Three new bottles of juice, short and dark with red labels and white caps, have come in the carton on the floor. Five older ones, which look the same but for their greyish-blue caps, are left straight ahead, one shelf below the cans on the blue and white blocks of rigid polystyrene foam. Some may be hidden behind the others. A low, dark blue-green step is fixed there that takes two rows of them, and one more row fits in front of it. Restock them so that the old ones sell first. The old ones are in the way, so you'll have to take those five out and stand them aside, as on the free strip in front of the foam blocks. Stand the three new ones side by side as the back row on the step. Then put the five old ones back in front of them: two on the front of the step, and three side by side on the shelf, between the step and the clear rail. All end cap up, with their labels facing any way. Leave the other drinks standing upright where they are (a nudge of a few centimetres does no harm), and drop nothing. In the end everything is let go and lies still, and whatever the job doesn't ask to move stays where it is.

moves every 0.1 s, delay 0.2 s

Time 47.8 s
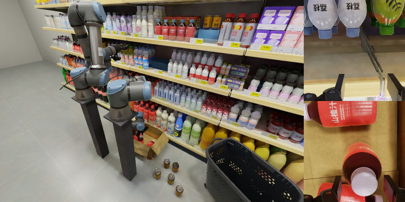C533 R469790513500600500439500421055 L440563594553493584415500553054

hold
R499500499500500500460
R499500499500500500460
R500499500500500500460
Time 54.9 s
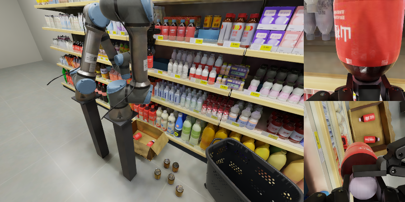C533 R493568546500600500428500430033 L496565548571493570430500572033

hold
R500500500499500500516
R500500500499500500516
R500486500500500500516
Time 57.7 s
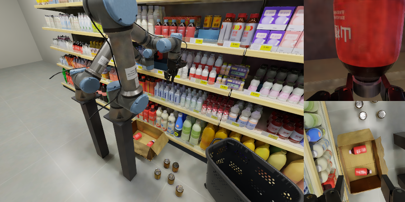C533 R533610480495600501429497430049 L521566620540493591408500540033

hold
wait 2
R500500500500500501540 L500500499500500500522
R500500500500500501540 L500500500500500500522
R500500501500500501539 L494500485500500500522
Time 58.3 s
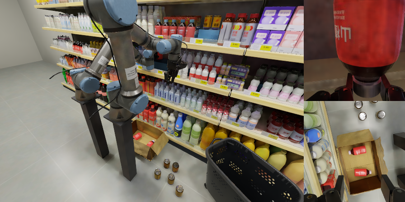C533 R533611480495600501429497430049 L522566620540493591408500540033

R500500500500500500526 L487500471500500500515
R496514503500494500514 L479499453
R493528505501489499500 L475498447
R487550509500481499500 L473498441
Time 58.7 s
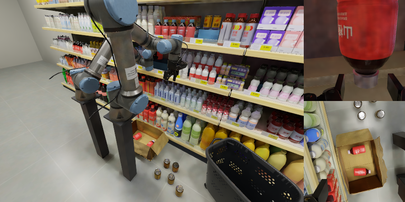C533 R533611480495600501429497429087 L519566613540493591409500540055

R485560510500478499500 L473498441500501500500
R482569512500474499500 L474498440500506500500
R483569511501474499500 L475498441500510500500
R482570512500473499500 L475498441501513500500
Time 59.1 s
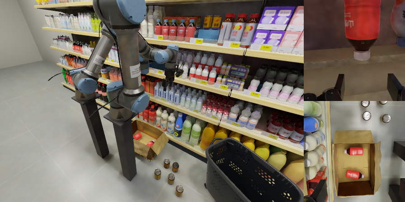C533 R529629483496600500448498415088 L510566592541493591409500542055

R483570511500474499500 L475498441501514500500
R482570512500474499500 L471495445500514500500
R482570511500474499500 L468491449500513500500
R480569512499474499500 L461478474500508500500
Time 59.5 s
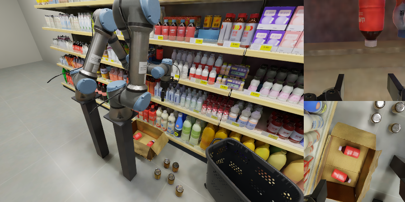C533 R523654488498600500479500402088 L500566570556493583417500556055

R480569511498475498500 L457469494500505500500
R478568512498476498500 L452458518500500500500
R477568512497477498500 L452455527
R475567513497478498500 L451451534500497500500
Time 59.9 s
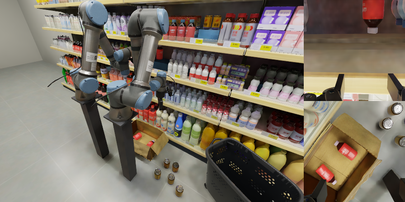C533 R516679492500600499511499401088 L486558562564493577423500564055

R475567514496478497500 L451452534500497500500
R474567514495479497500 L452454531500496500500
R473566514494480497500 L454456531500497500500
R471565514494481496500 L465466523
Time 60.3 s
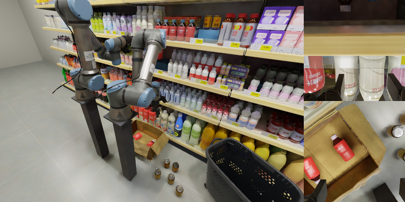C533 R507704497504600495538494408088 L469540573562493579421500562055

R470564514494481496500 L474474518500498500500
R470565514494481496500 L488489508
R471565514494481496500 L494494504
R471565514494482496500
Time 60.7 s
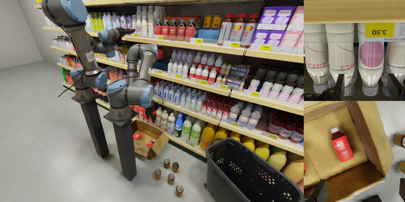C533 R497728503511599490559485421088 L457529581559493580420500560055

R471564514494482496500
R477565510495484496500
R484565506495487497500
R496563499497492498500
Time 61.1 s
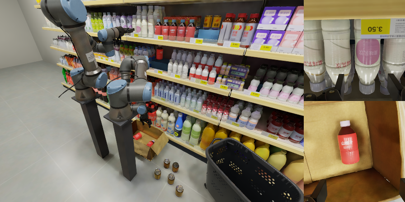C533 R486751509519597486575476438088 L456528582559493580419500559055

R503560496498495499500
R510556491
R512555491
R511544491
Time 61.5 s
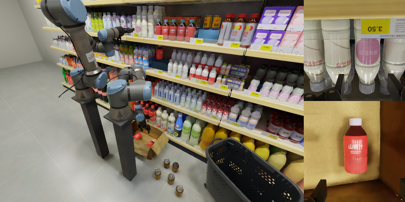C533 R485774509523596485580473447088 L456528582559493580419500559055

R509534493
R505517495
R502508497
hold
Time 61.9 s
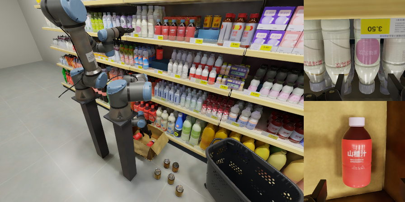C533 R488789507523596485580472447088 L456528582559493580419500559055

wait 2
R502512498
R504523496
R507534495
R508536494
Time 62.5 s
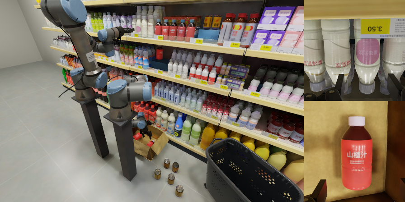C533 R488791506523596485580472447088 L456528582559493581419500559055

R508538495
R508538494500501500500
R508538495
R508538494
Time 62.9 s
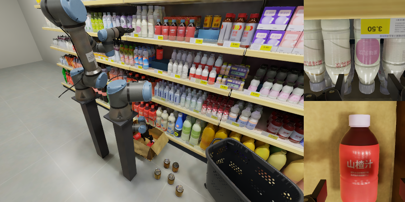C533 R491805505523596485580472447088 L456528582559493581419500559055

R507532495
R506526495
R503514498
R501506498
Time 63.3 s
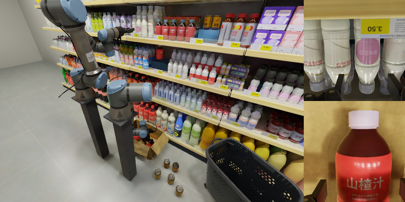C533 R494818503523596485580472446088 L456528582559493580419500559055

hold
hold
R500499500500500500460
R500499500500500500460
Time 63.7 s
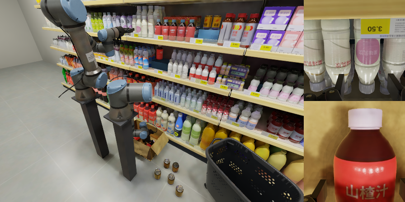C533 R494821503523596485580472446088 L456528582559493581419500559055

R500499500500500500460
R500498501500500500460
R497484504500500500460
R493469506500500500460
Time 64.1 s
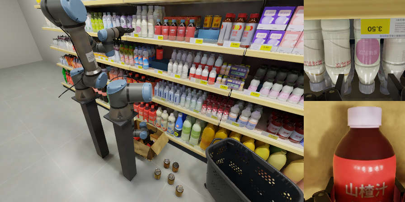C533 R494820502523596484580472446067 L456528582559493581419500559055

R488448510500500500460
R485438511
R488429510
R491428507
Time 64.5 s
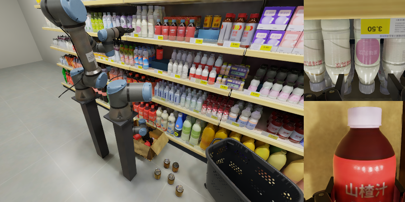C533 R492811503523596484580472446066 L456528582559493581419500559055

R496426504
R498426503
R500426502
R500426502501498501490
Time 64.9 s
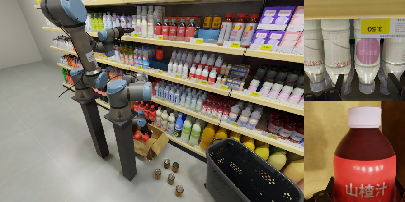C533 R489781506523596484580472447066 L456528582559493581419500559055

R502426504502494504490
R503426506502490506490
R504426509503485508490
R504427510503482509490
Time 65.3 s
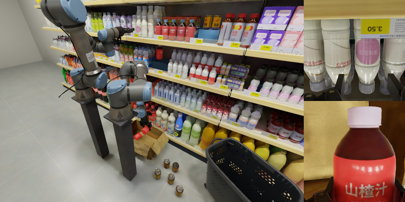C533 R489754507521597486583475450066 L456528582559493581419500559055

R505427511504480510490
R505427512504481510490
R504427511505481509490 L504512491500501500500
R504427512506482508490 L507523483500502500500
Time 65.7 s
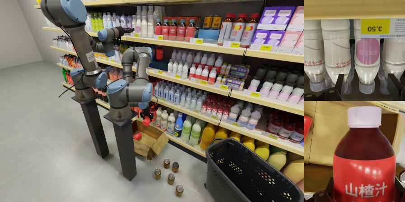C533 R490727510512599494594487469066 L456528582559493581419500559055

R504427512508483507490 L513541470500504500500
R504427513510484506490 L515549464500504500500
R503427514513486504490 L519556458500505500500
R502427515515487502490 L520554457500505500500
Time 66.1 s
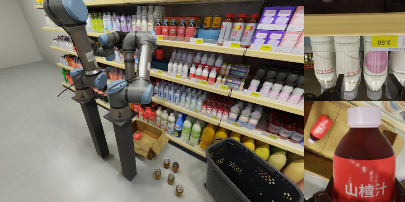C533 R492701515502600504600498491066 L459538575561493579421500561055

R502427516517489501490 L527548455500508500500
R502427516519489501490 L533542452500509500500
R502427518522491502490 L540530453500512500500
R502427519524491503490 L543522454500512500500
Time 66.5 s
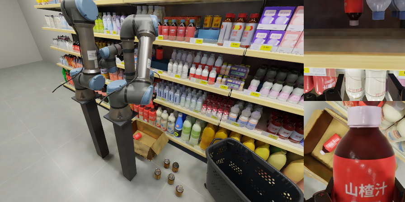C533 R493674520497597523600501507066 L467556559567493574426500567055

R503427522526493504490 L536510466500511500500
R504427522528493505490 L528506474500508500500
R504428524531495506490 L513502488500504500500
R505428525533495507490 L506501494
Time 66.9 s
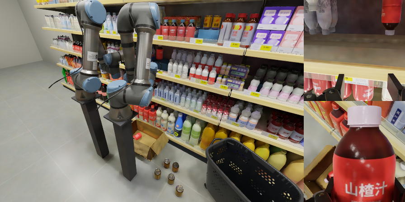C533 R493647528489585551598501518066 L481564544577493564436500577055

R505429526535496508490
R506428527536497508490
R505430527536497509490
R504430529535497509490
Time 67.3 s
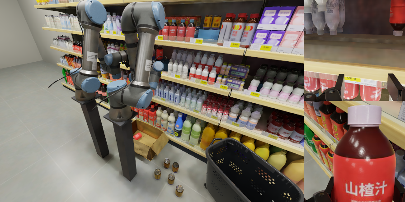C533 R495620537479555581597501525066 L483564542578493562438500579055

R501436532530498508490
R498441536526499507490
R496457531517500505490
R497470524512500503490
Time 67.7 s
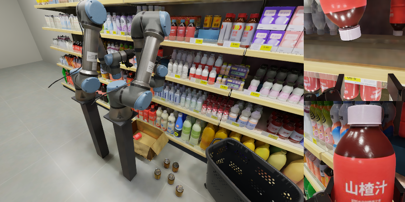C533 R496595548473515595596500528066 L483564542578493562438500579055

R498487511505500501490
R499493505
hold
hold
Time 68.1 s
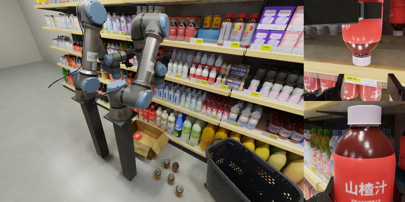C533 R495585556472500596596500528066 L483564542578493562438500579055

hold
L511500509
L522500517
L532500524
L534501524
L531501522
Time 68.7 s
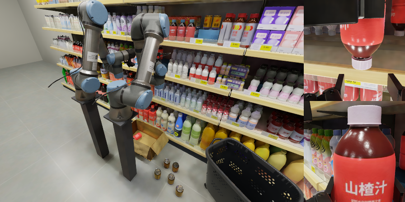C533 R495585556472500596596500528066 L488564546578493562438500579055

L527501519
L514501510
L506501504
L500502499
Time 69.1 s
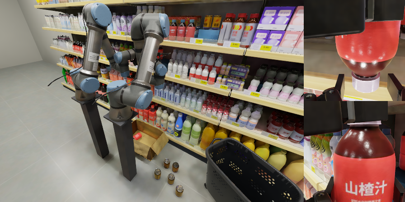C533 R495585556472500596596500528066 L499563553578493562438500579055

hold
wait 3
L500500500500500500460
L500500500500500500460
L500500500500500500460
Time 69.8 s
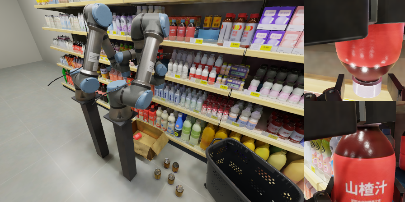C533 R495585556472500596596500528066 L499564554578493562438500579054

L500500500500500500463
L500500500500500500467
L500500500500500500467
L500500500500500500468
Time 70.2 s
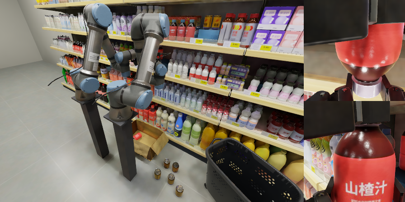C533 R495585556472500596596500528066 L499564554578493562438500579033

hold
R500500500500500500522
R501500499500500500522
R505500485500502500522
R509501471500505500515
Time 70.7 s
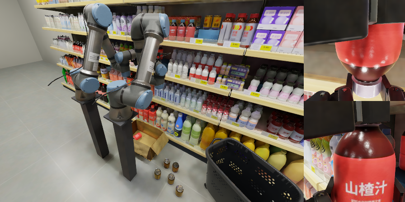C533 R495585556472500596596500528070 L499564554578493562438500579033

R517503451496510500500
R523504442491514501500
R531508437481518501500 L503500516500492500490
R534512441473519501500 L506500531500485500490
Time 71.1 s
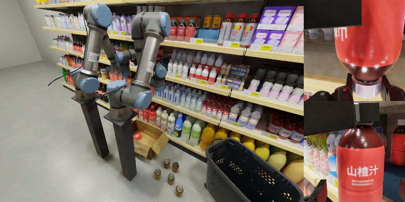C533 R499586544480503598598500520088 L499564554578493562438500579033

R536515443468520501500 L520499550500485500490
R535516445468520502500 L531499557500490500490
R533518446467519506500 L543499561500498500490
R531519447467518509500 L546500559500503500490
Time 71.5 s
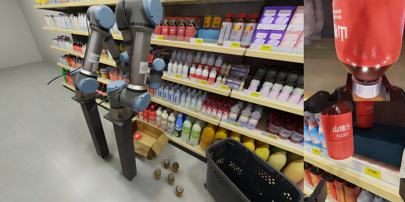C533 R511590522503535594600504495088 L504564566569493572427500569033

R528522448467517513500 L543500553500505500490
R527523448467517514500 L539500548
R524524452469515518500 L535500544
R522525455471515519500 L535500544
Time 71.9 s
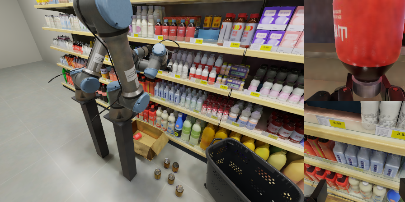C533 R522597503515571569595509470088 L520564586570493571429500570033

R519525459473514521500 L533500542
R517525461474513520500 L532500541
R513519471480510516500 L522504529
R509514478485507512500 L514507519
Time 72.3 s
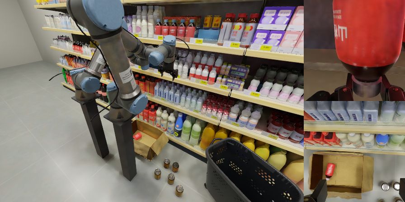C533 R530606487504593536584516449088 L533564602570493571429500570033

R504507490493504506500 L504507507
R502504495497502502500 L502502504
hold
hold
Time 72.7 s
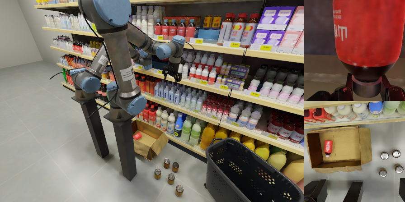C533 R533610480494598520578517439088 L538566608570493571429500570033

hold
hold
L499499501500500500522
L499500501500500500522
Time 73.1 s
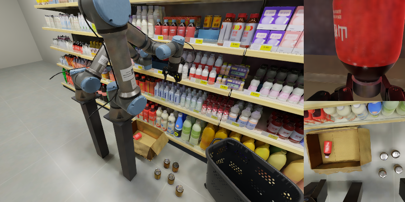C533 R533610480494598520577517439088 L538566608570493571429500570033

R493512505499492500500 L489500490500500500522
R487524509499484499500 L478500478500500500515
R478542516499472497500 L464499464
R474551519499467496500 L459498458
